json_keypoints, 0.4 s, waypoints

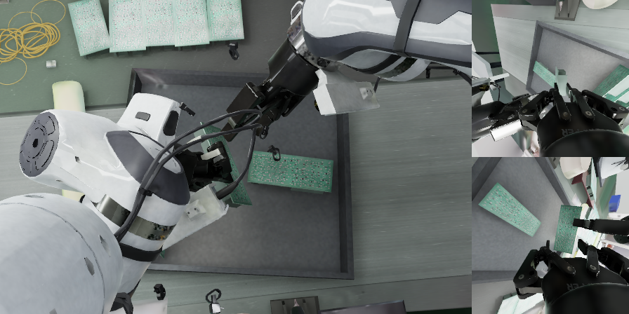R 579 -30 137, -28 60 -75, -39 65 66, 72. L 510 15 125, 17 -53 -83, -18 81 -56, 24. Camera 148 37 959, 43 -6 -90, -13 -99 0
{"right": {"points": [611.8, -102.4, 227.5, 596.5, -59.8, 107.2, 561.0, -0.5, 167.8]}, "left": {"points": [489.7, 78.6, 225.1, 505.9, 32.9, 113.1, 514.0, -2.9, 137.6]}}

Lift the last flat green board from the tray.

{"right": {"points": [599.5, -101.1, 232.9, 604.4, -88.4, 105.0, 539.1, -34.2, 141.2]}, "left": {"points": [484.4, 77.8, 245.5, 491.1, 64.0, 126.1, 491.0, 44.4, 130.0]}}
